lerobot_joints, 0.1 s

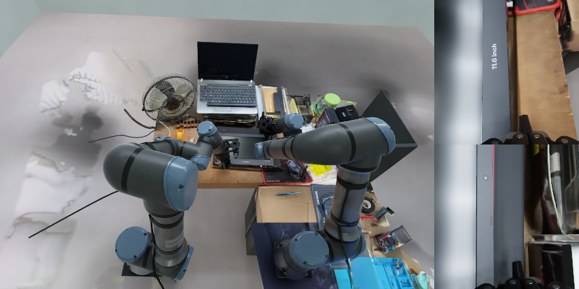R joints -75 -119 -118 -1 97 -76, 650 -232 58, 48 26 -84, 87 -1 50, 0. L joints -105 -105 -123 -36 69 74, 420 -45 57, 0 -38 -93, -100 1 0, 0. Camera -173 30 1096, 57 -1 -82, 3 -100 3
{"right_j1.pos": -74.6, "right_j2.pos": -118.8, "right_j3.pos": -118.0, "right_j4.pos": -0.7, "right_j5.pos": 96.9, "right_j6.pos": -76.4, "right_grip.pos": 0, "left_j1.pos": -104.9, "left_j2.pos": -105.2, "left_j3.pos": -123.5, "left_j4.pos": -35.6, "left_j5.pos": 68.9, "left_j6.pos": 74.1, "left_grip.pos": 0}

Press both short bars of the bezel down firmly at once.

{"right_j1.pos": -74.4, "right_j2.pos": -119.4, "right_j3.pos": -118.9, "right_j4.pos": 0.7, "right_j5.pos": 96.8, "right_j6.pos": -76.2, "right_grip.pos": 0, "left_j1.pos": -104.8, "left_j2.pos": -106.4, "left_j3.pos": -123.1, "left_j4.pos": -34.9, "left_j5.pos": 68.9, "left_j6.pos": 74.4, "left_grip.pos": 0}
